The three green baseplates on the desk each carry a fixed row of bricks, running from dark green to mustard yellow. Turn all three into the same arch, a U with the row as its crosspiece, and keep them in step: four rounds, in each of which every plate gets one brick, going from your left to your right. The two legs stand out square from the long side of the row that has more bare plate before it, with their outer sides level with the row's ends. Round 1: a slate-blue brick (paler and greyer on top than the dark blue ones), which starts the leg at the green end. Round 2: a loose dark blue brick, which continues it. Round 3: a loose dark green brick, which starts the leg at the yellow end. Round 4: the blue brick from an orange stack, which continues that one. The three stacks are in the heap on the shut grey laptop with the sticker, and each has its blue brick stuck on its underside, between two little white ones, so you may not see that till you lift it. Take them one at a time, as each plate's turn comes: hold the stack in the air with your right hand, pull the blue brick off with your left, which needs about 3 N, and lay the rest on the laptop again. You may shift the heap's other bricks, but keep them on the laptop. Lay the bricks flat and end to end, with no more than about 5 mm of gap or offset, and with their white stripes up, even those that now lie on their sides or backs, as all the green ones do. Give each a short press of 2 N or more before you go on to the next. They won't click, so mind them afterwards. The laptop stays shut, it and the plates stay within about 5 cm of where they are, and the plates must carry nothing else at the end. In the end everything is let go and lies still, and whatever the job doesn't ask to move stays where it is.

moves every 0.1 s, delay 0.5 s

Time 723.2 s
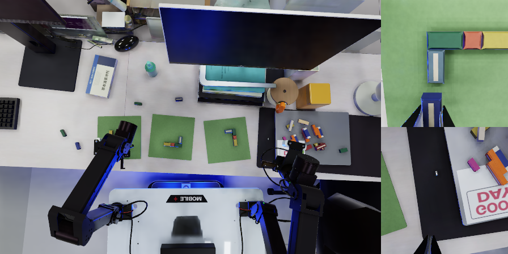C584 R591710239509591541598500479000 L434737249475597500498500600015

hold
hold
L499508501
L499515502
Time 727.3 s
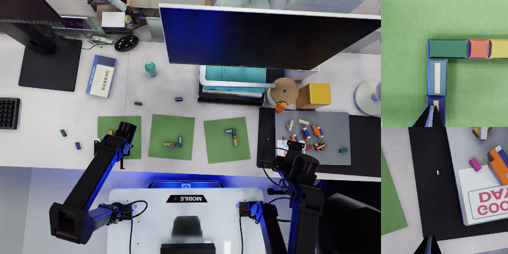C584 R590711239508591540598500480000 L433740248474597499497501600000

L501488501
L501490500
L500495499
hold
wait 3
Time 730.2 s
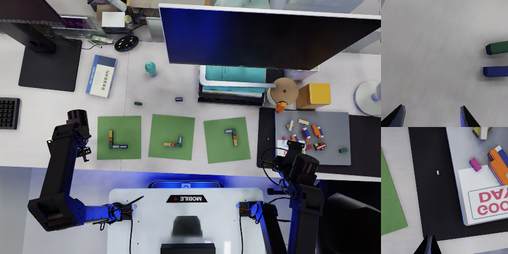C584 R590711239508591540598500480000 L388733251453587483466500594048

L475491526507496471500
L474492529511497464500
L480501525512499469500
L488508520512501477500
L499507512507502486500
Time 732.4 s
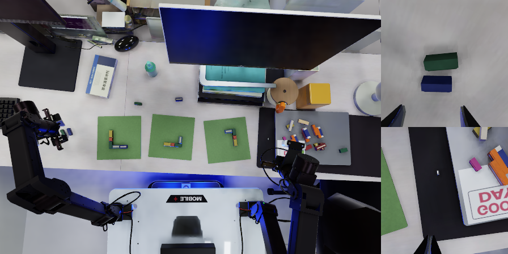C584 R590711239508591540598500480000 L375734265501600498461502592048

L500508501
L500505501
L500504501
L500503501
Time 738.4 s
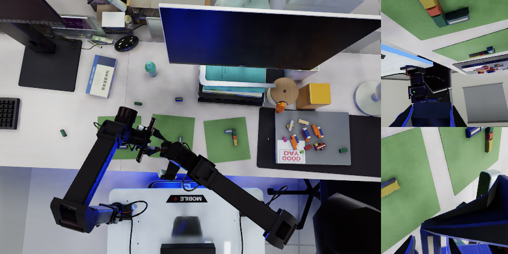C584 R480714251445577532424438520027 L482713250576562479536488593030

R501501499500500500486
R500501499500500500487
R501500499500500500487
R501500499500500500487
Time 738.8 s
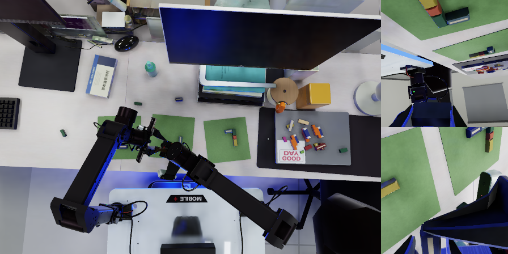C584 R480714251446577532424438520015 L482713250576562479536488593030

L500500500500500500515
L500500500500500500515
L497497501500500500513
L492494502
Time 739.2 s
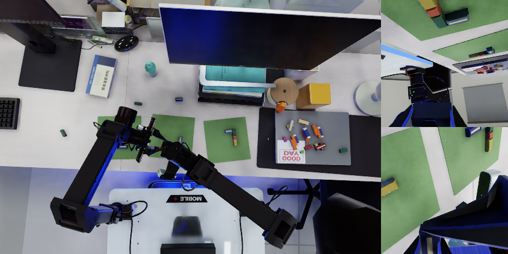C584 R480714251445577532424438520014 L482714250576562479536488593031

L484488504
L479484505
R511503505498499494490 L470487502506502502500
R522505509497498489490 L464492497511504504500
R529523520492494476490 L452500492523508511500
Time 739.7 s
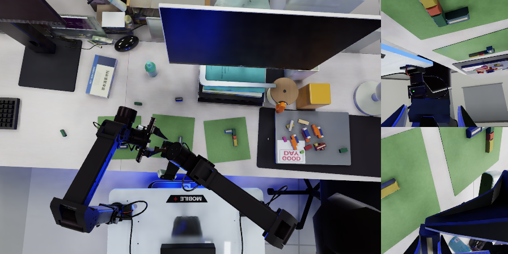C584 R480714251445577532424438520014 L482713251576561479535488593044

R529542527487489464490 L443505488533511516500
R529553526482486461490 L442509488537514522500
R531552521480486463490 L445510491537516525500
R524540511483489474490 L447510493535517528500
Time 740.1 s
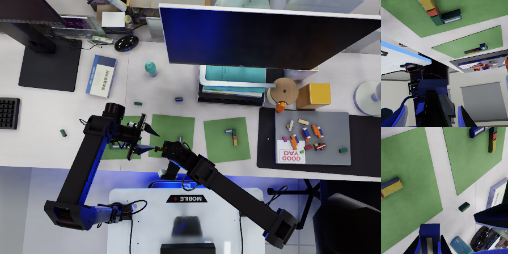C584 R483714252450581531421442521014 L471707253576563483535483592044

R518532503487491482490 L446509494532516531500
R509517498493495491490 L444509494528517535500
R505506498497498496490 L442509494525516538500
R503501498 L436509493520516541500
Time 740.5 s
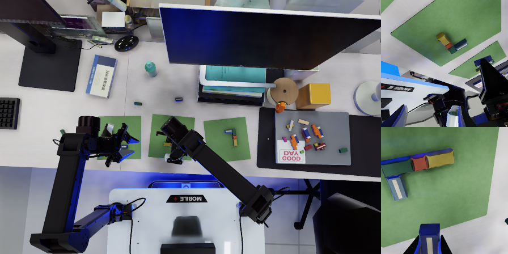C584 R492729265485598511403484515014 L451708248559581503553458573044

R502501499 L432507492516515543500
R503502499 L440506494510511536500
R503502499 L451504495506508527500
R502502499 L471501499503505516500
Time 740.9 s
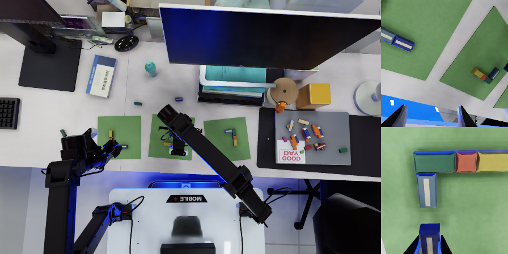C584 R496737266499600500400499509014 L432711244528592527581462545044

R501502499 L486499501502503508500
L494499503501501504500
L496500502501500503500
L496500502501500503500
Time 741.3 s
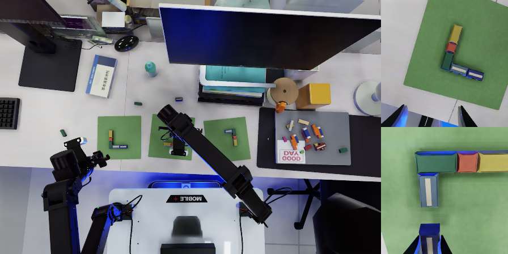C584 R496737266500600500400500509014 L412714240495592538595493530044

L495499502501500503500
L496499502
L498500501
hold
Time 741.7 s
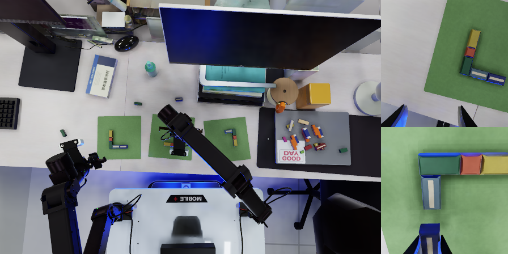C584 R496737265500600499400500509014 L409714240491592539596498527044

hold
hold
hold
R500507499
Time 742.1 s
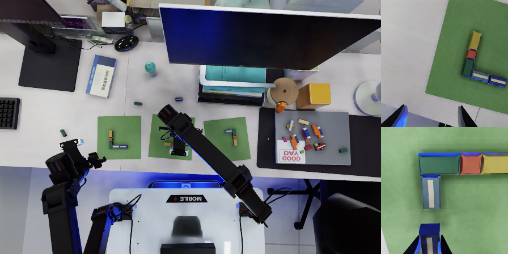C584 R496737265500600499400500509014 L409714240490591540596499527044

R499514498501500500490
R499512498
R497504500
R497498498
R498498495
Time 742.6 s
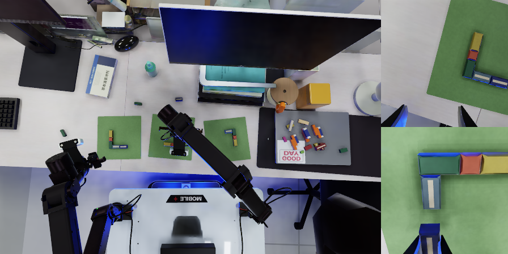C584 R496738265500600499400500509014 L408714240489591540596499527044

R499500495
R498501499
hold
hold
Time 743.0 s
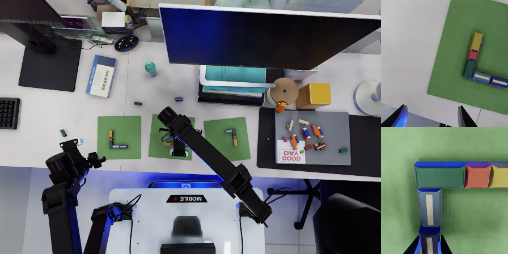C584 R496742264501600499400501508014 L408714240489591540596499527044

hold
hold
R499499500501500501515
R499499500501500500515
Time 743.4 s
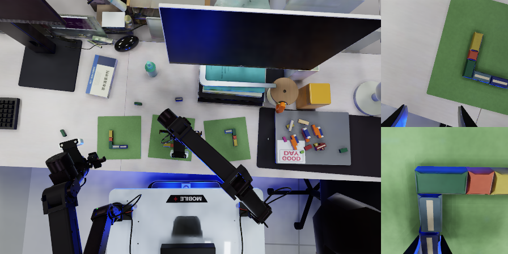C584 R496743263501600499400501507014 L408714240489591540596499527044

R500499500500500500512
hold
hold
hold
hold
